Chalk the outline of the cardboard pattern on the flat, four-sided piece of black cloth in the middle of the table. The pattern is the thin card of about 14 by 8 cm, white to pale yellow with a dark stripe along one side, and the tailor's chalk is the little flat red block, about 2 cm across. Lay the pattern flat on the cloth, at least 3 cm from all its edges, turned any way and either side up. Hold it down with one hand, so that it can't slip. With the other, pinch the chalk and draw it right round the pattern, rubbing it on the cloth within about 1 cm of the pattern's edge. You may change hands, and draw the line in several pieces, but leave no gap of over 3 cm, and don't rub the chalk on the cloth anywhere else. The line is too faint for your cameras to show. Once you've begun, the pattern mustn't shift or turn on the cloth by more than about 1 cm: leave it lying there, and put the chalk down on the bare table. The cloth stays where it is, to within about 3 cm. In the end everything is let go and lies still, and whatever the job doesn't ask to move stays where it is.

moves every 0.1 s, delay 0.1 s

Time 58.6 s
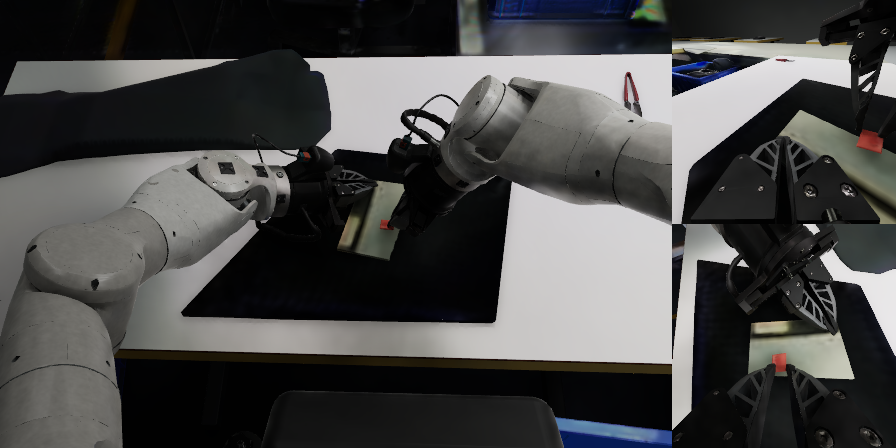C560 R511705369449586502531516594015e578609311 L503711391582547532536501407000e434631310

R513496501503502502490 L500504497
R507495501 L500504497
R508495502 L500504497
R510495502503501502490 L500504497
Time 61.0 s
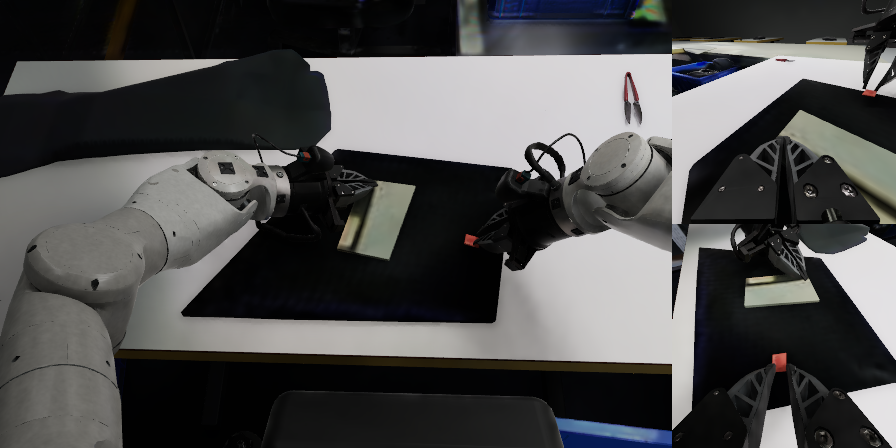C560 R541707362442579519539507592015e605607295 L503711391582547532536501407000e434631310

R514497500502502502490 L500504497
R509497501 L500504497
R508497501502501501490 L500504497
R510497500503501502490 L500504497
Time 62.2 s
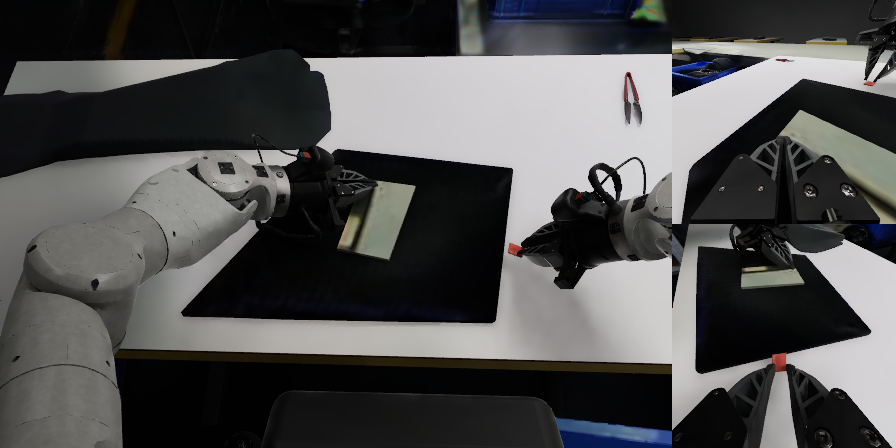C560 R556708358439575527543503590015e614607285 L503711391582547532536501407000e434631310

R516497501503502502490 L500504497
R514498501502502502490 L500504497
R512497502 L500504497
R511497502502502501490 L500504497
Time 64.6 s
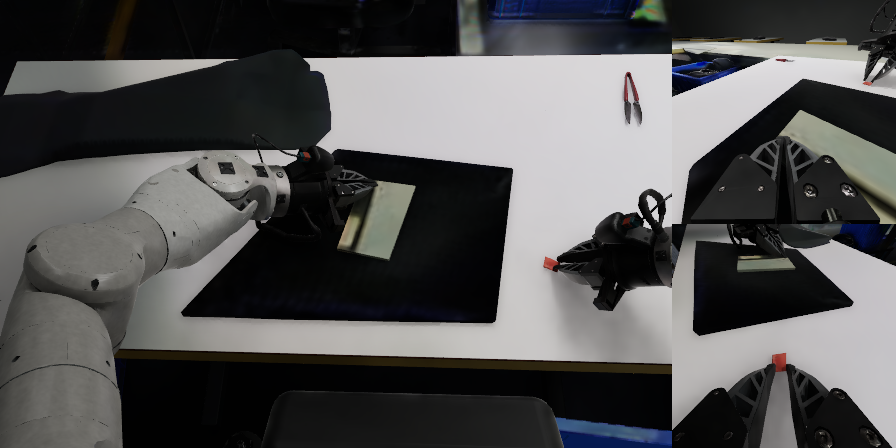C560 R568713355437571532546500589015e617610280 L503711391582547532536501407000e434631310

R500499504 L500504497
R501498504 L500504497
R501498503 L500504497
R501498503 L500504497
R501498503 L500504497
R501499503 L500504497
R501499503 L500504497
R500499502 L500504497
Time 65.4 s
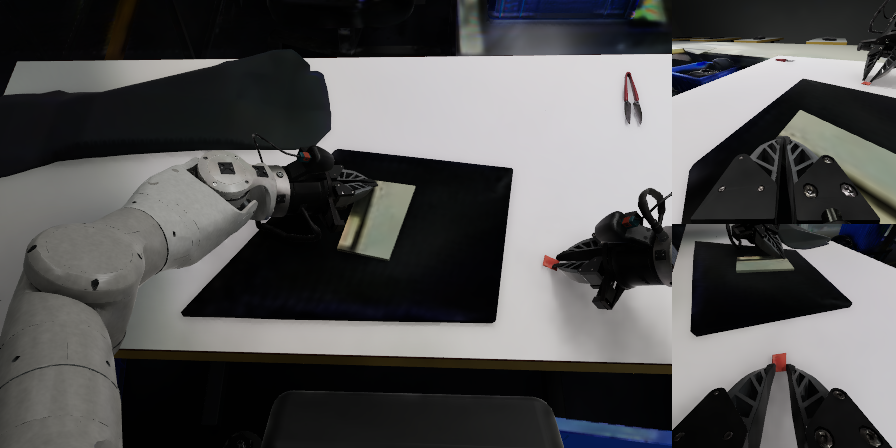C560 R568713355438571533546500589015e617610280 L503711391582547532536501407000e434631310

L500504497
L500504497
L500504497
L500504497
L500504497
R499499501500500501527 L500504497
R500499501500500501527 L500504497
R501500500500500500521 L500504497
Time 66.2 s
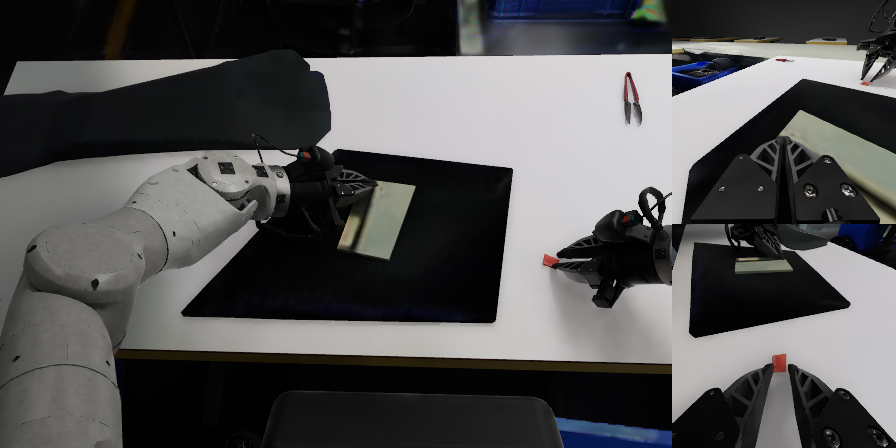C560 R568712356437571533546500589037e616610280 L503711391582547532536501407000e434631310

L500504497
L500504497
L500504497
L500504497
L500504497
L500504497
R500498500503500507500 L500504497
R500496500507500513500 L500504497
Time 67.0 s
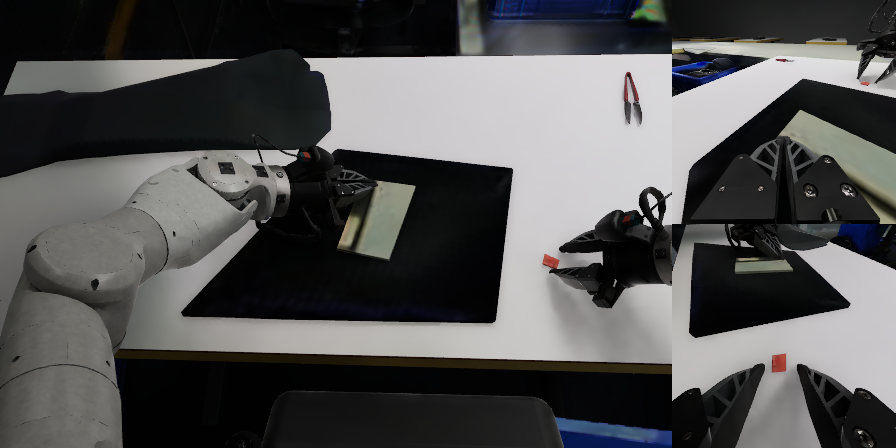C560 R567711356434567534546500589041e616611280 L503711391582547532536501407000e434631310

R503499499507500515500 L500504497
R502499499507500515500 L500504497
R501501500504501508500 L500504497
R500503499 L500504497
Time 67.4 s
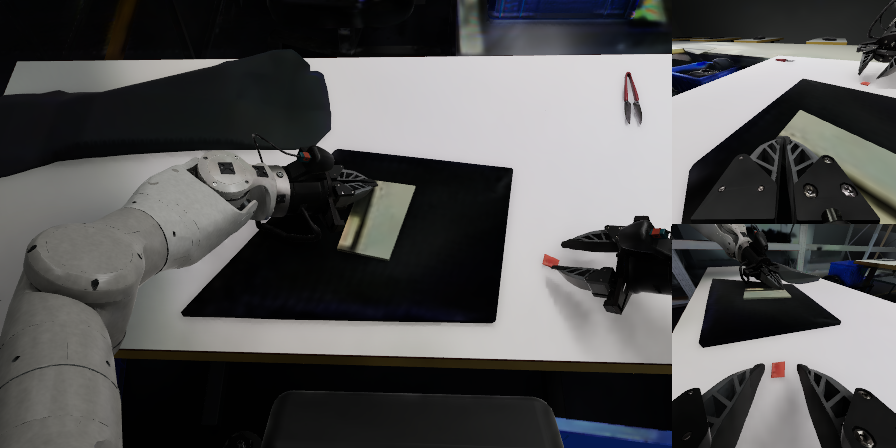C560 R568711355423551540546500589041e616616280 L503711391582547532536501407000e434631310

L500504497
L500504497
L500504497
L500504497
L500504497
L500504497
L500504497
L500504497
L500504497
L500504497
L500504497
R499501499 L500504497
R498502499 L500504497
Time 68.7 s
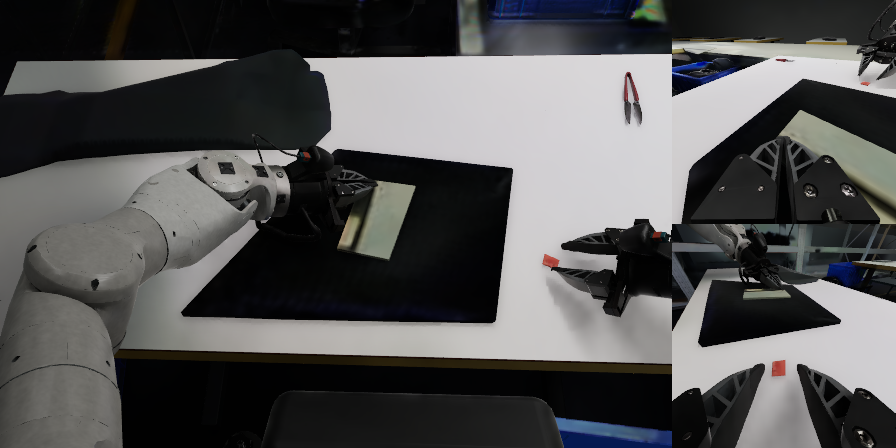C560 R568711356424550540547500588041e616617280 L503711391582547532536501407000e434631310

R498503499 L500504497
R498503499500501500500 L500504497
R499503499 L500504497
R499503498 L500504497
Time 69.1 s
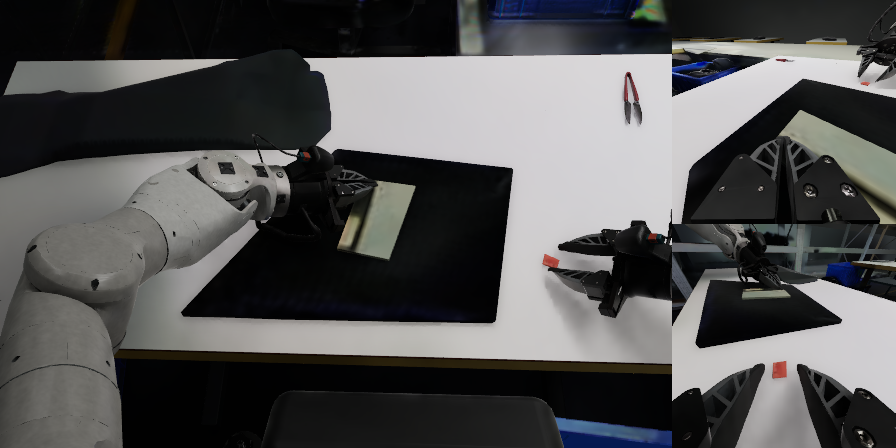C560 R567711356424550541548500588041e615617280 L503711391582547532536501407000e434631310

R501504498 L500504497
R501504499 L500504497
R501504500 L500504497
R501504500 L500504497
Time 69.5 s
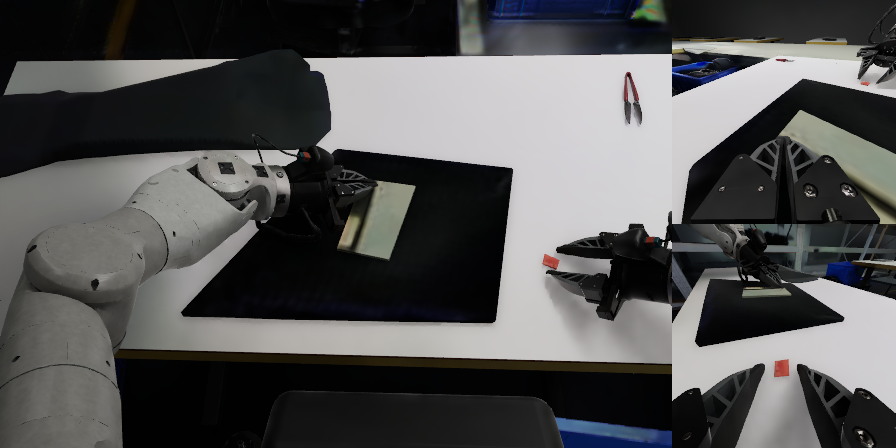C560 R566713356424550541547500588041e615618280 L503711391582547532536501407000e434631310

R501504500 L500504497
R502505499 L500504497
R502504498 L500504497
R502504497 L500504497
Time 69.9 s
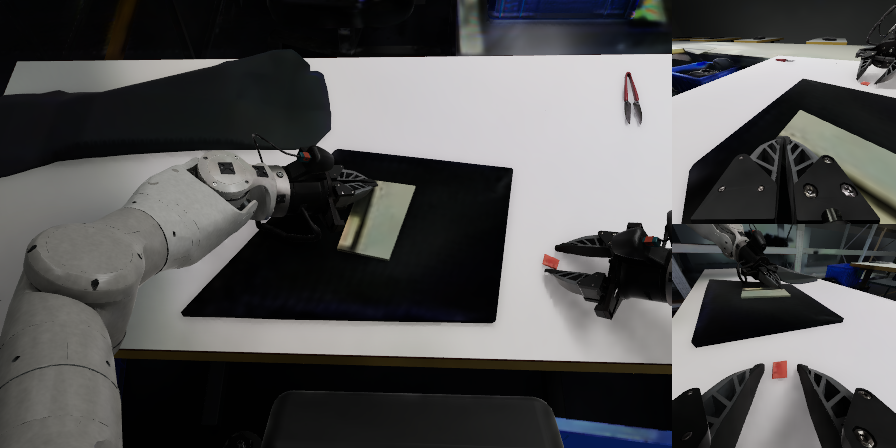C560 R566713356423549542548500588041e615618280 L503711391582547532536501407000e434631310

R502504497 L500504497
R502504497 L500504497
R502504497 L500504497
R502504497 L500504497
R502504497 L500504497
R502504497 L500504497
R502504497 L500504497
R502504497 L500504497
R502504497 L500504497
R502504497 L500504497
R502504497 L500504497
R503501496 L500504497
R503498495 L500504497
R503500496 L500504497
R502502499 L500504497
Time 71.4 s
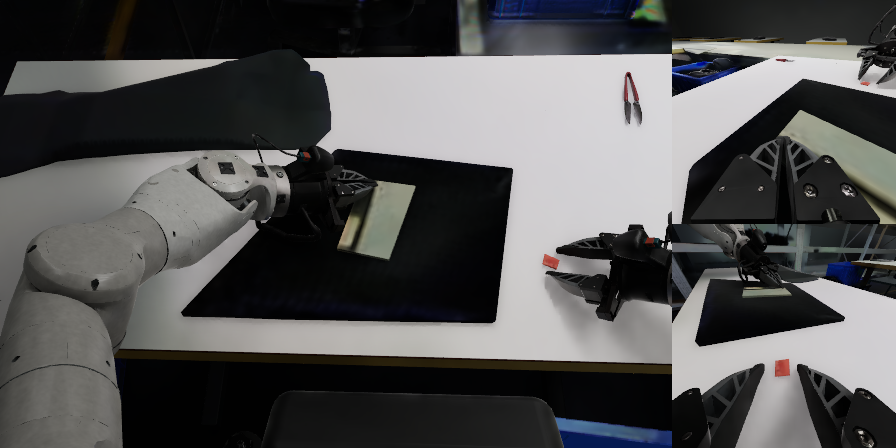C560 R566712355424550541548500588041e615618280 L503711391582547532536501407000e434631310

R502504499 L500504497
R502503499 L500504497
R502502499 L500504497
R502502499 L500504497
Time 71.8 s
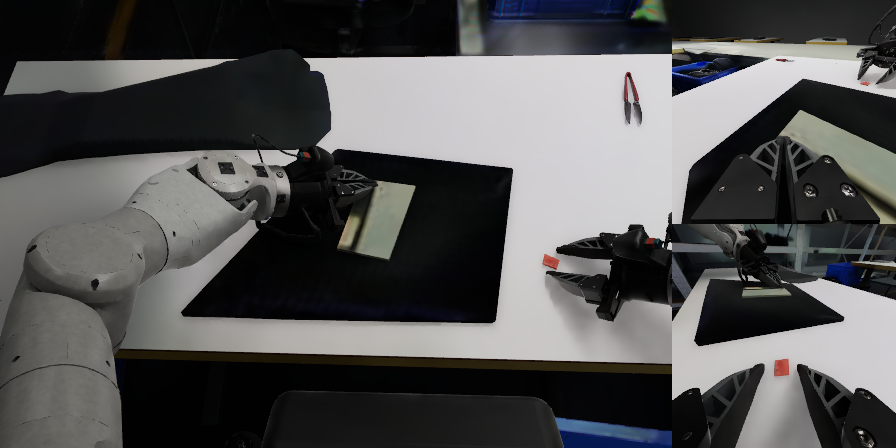C560 R566713356424550541547500588041e615618280 L503711391582547532536501407000e434631310

R502502499 L500504497
R502502499 L500504497
R502502499 L500504497
R502502499 L500504497
R502502499 L500504497
R502502499 L500504497
R502502499 L500504497
R502502499 L500504497
R502502499 L500504497
R502502498 L500504497
R502502499500500500460 L500504497
R502502499500500500460 L500504497
R502502499500501499472 L500504497
R501502499499501499484 L500504497
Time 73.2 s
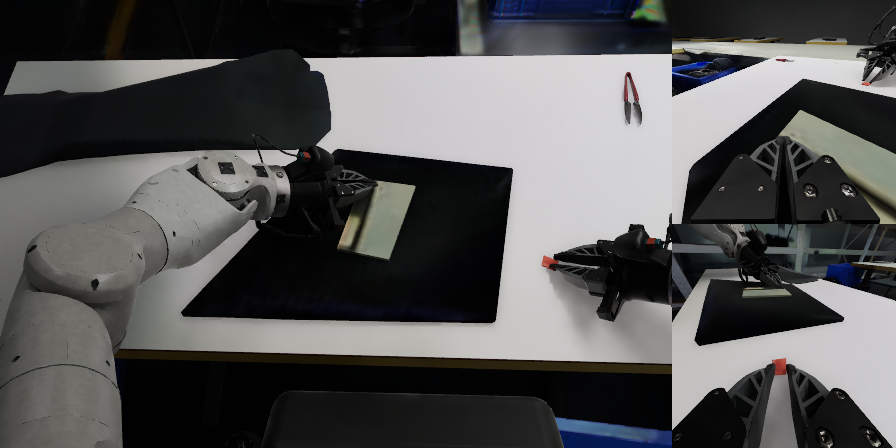C560 R567713356424549542548499588016e615618280 L503711391582547532536501407000e434631310

R501502498499500500484 L500504497
R501502498500500500484 L500504497
R501496498 L500504497
R500490498 L500504497
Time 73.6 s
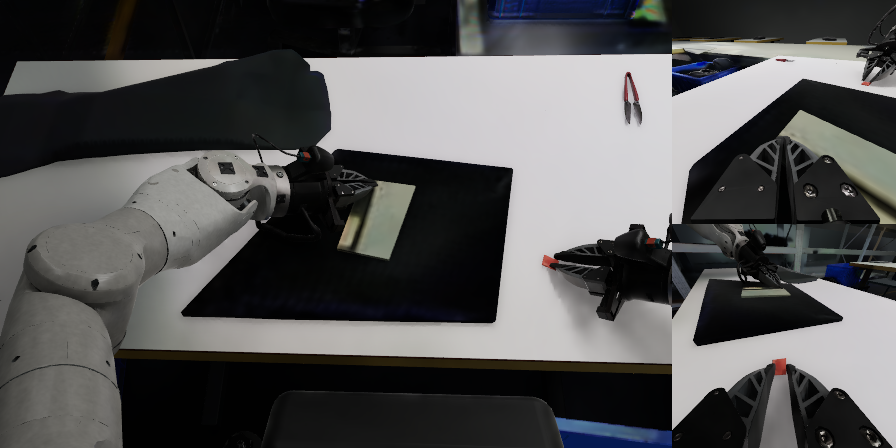C560 R567713355424550542548500588016e616618279 L503711391582547532536501407000e434631310

R500484500 L500504497
R498480503 L500504497
R498485503 L500504497
R497492503 L500504497
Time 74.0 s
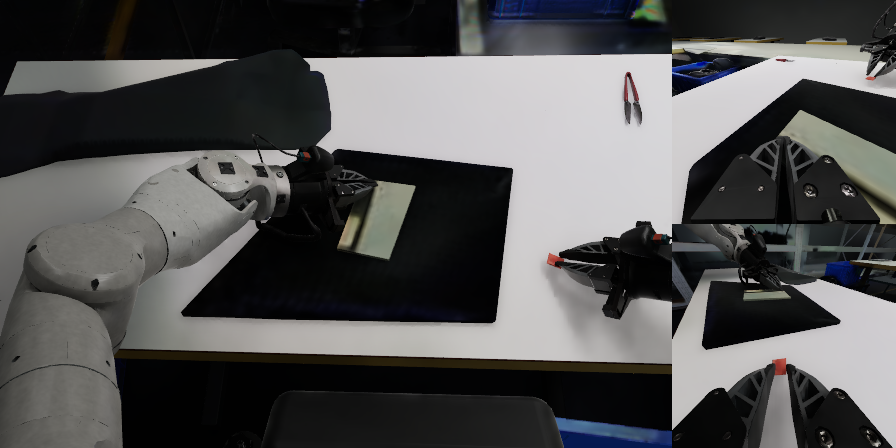C560 R568708355425551542548500588016e617615277 L503711391582547532536501407000e434631310

R497496502 L500504497
R498496502 L500504497
R498496502 L500504497
R498496502 L500504497
R498496502 L500504497
R498497501 L500504497
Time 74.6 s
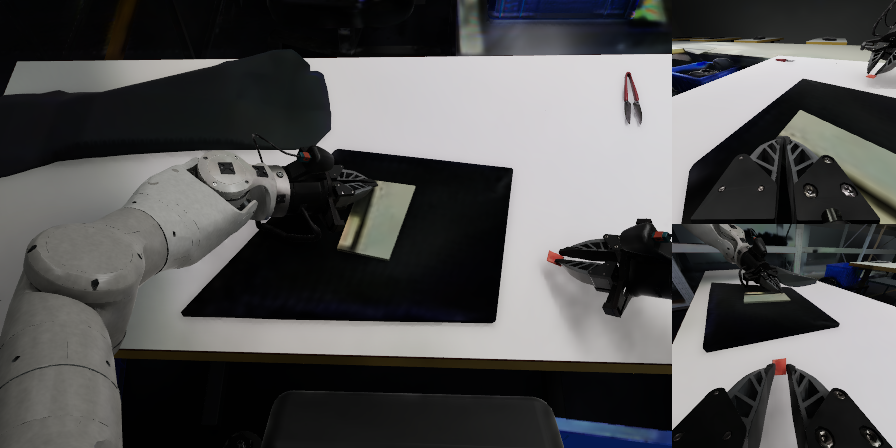C560 R567708355424550542548500588016e618615277 L503711391582547532536501407000e434631310

R499498501 L500504497
L500504497
L500504497
L500504497
L500504497
L500504497
R494500502499499498490 L500504497
R489500503498499496490 L500504497
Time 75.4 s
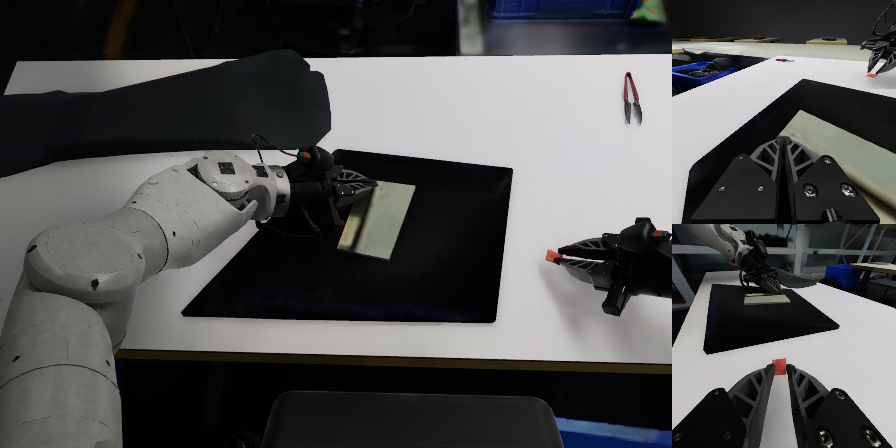C560 R567707356425551542548500588016e617614278 L503711391582547532536501407000e434631310

R483499503498498496490 L500504497
R483500501498497496490 L500504497
R483500501498497496490 L500504497
R489500501498499498490 L500504497
